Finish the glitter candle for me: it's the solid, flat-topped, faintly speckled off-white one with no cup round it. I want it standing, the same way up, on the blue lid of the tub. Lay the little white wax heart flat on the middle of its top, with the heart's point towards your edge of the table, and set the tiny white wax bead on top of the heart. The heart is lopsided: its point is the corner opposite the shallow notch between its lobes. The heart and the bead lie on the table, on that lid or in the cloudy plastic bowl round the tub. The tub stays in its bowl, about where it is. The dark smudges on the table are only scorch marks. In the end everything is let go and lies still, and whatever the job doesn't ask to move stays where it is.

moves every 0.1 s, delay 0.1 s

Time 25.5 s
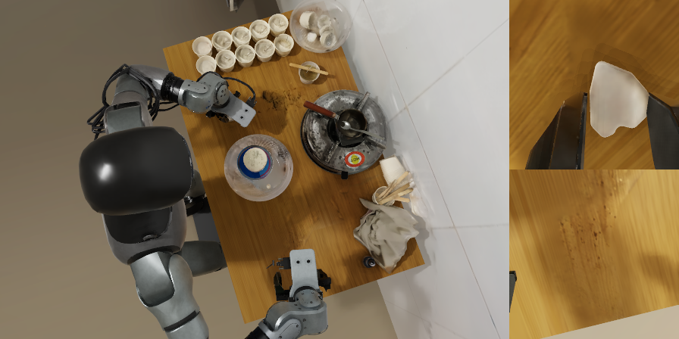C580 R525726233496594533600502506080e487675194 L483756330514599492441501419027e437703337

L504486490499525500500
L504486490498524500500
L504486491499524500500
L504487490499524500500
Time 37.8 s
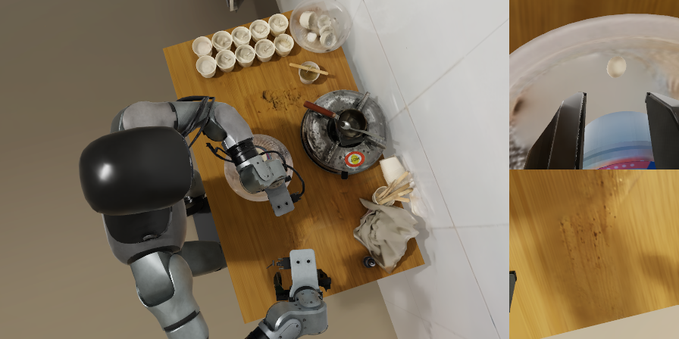C580 R525726233496594533600502506080e487675194 L507756284499600500407499462028e483698311

L500506499
L500506500
L500506500
L501506500
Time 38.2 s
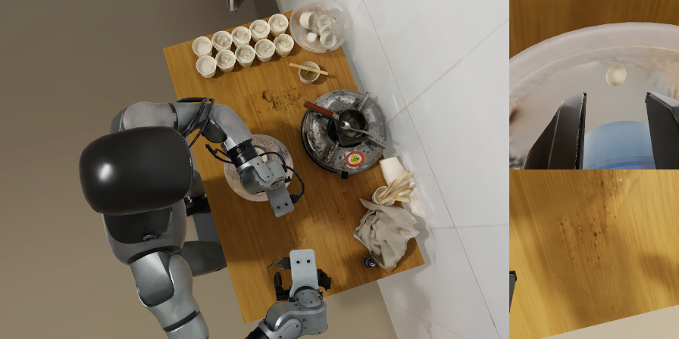C580 R525726233496594533600502506080e487675194 L507758284499600500408499462028e483699310

L500507500
L500506500
L500506500
L500507500
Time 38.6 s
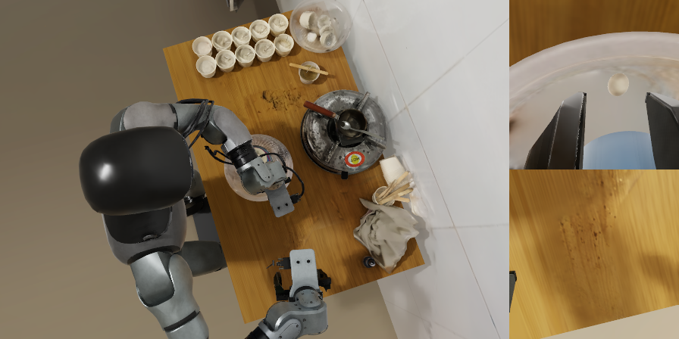C580 R525726233496594533600502506080e487675194 L508760284499600499408499462028e482700309

L499507500
L499505501
L499503501
L499503500
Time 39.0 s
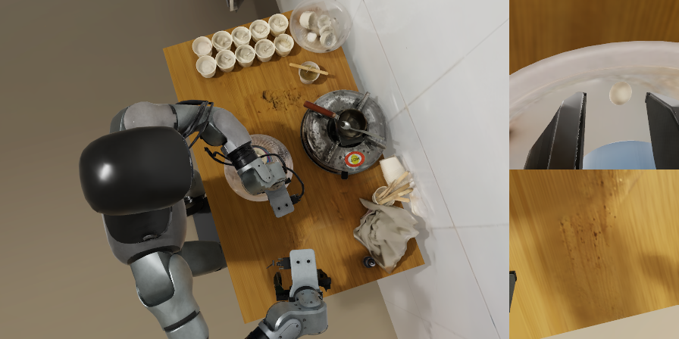C580 R525726233496594533600502506080e487675194 L508762283499600499408499461028e482701309

L499503501
L499503500
L499503501
L499503501
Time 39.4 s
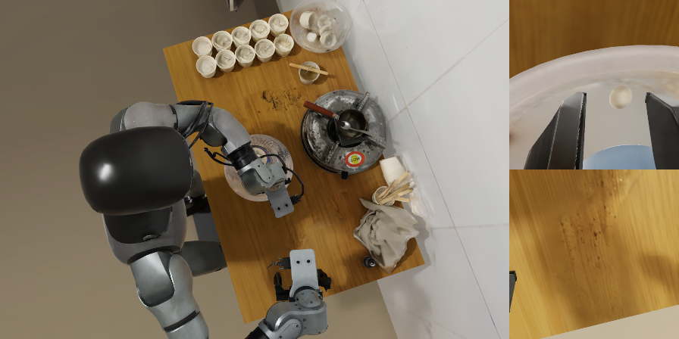C580 R525726233496594533600502506080e487675194 L508763283499600499408499462028e482701309

L499503501
L499503501
L499503500
L500500500500500500500
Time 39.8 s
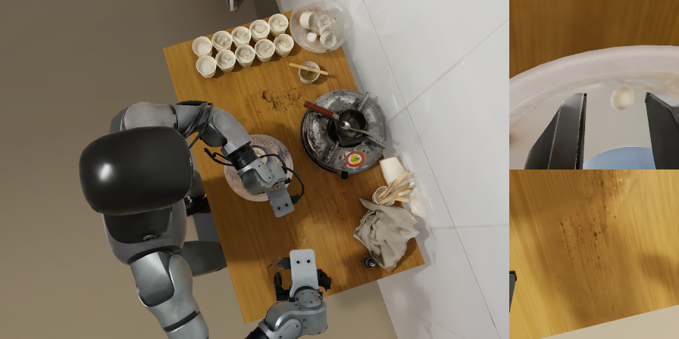C580 R525726233496594533600502506080e487675194 L508763284499600499408499461027e482701308

hold
hold
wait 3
L500500499500500500481
L500500499500500500481
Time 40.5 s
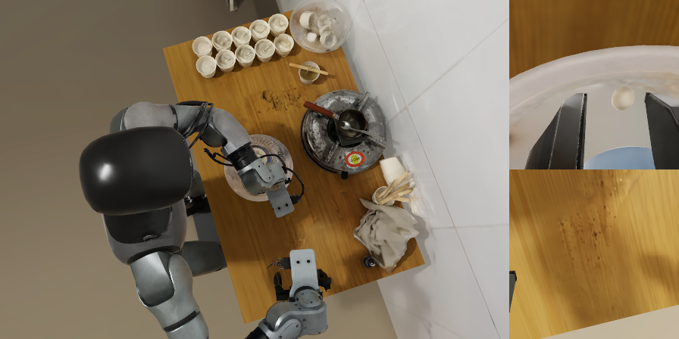C580 R525726233496594533600502506080e487675194 L508763284499600500408499461023e482701308

L499500500500500500489
hold
hold
hold
